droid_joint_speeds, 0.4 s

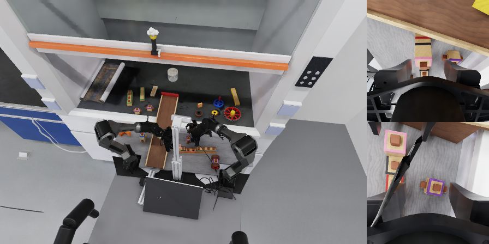R joints 45 83 -49 27 41 100, 183 -33 39, 8 46 -89, 95 24 21, 58. L joints -49 73 -31 -40 28 61, 129 46 22, 11 -56 -82, 98 19 -1, 57. Camera -461 -101 1108, 57 10 -82, 17 -98 1

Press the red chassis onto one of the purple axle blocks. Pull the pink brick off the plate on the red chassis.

[0.12, 0.12, 0.06, 0.09, 0.01, 0.22, 0.33, 0.00, -0.01, 0.02, -0.03, -0.03, 0.03, 0.33]
